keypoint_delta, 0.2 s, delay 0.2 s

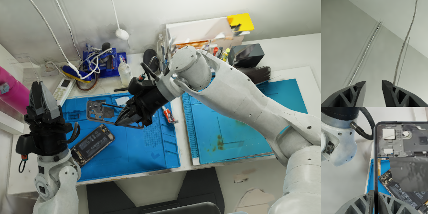R -113 650 208, -79 46 -42, -21 43 88, 4. L -274 490 242, -1 -69 73, 89 -34 -31, 17. Camera 834, 0 93 37, 100 0 0

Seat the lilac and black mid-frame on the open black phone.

R473505499515520497515513489 L491502491502505505493508504
